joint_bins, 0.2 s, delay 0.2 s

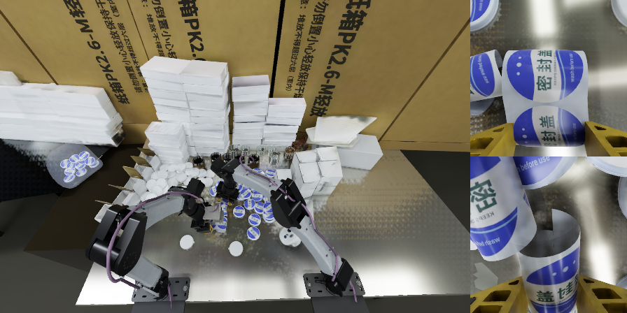R joints 45 145 130 -68 -12 66, 336 84 28, -7 23 -97, -35 -92 -20, 32. L joints -22 92 49 -39 26 71, 229 139 34, -6 -45 -89, -100 9 2, 48. Camera -95 18 826, 66 1 -75, -2 -100 -3

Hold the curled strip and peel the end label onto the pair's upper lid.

128 128 128 128 128 128 70 128 113 125 113 112 110 114
